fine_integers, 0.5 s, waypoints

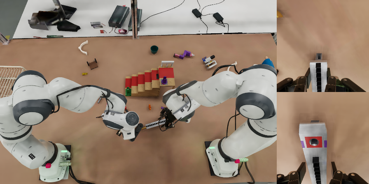R 192 -163 24, -14 48 -87, -96 -27 0, 55. L 162 103 31, 13 24 -96, -84 54 3, 33. Camera -157 -10 1206, 44 0 -90, -2 -100 -1
19179,-16256,2405,-22036,16716,5937,5463,16197,10270,3125,-13858,25546,2229,3302

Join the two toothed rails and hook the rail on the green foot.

19227,-16254,2880,-22010,16643,5862,5384,16180,10242,3125,-13864,25548,2229,25
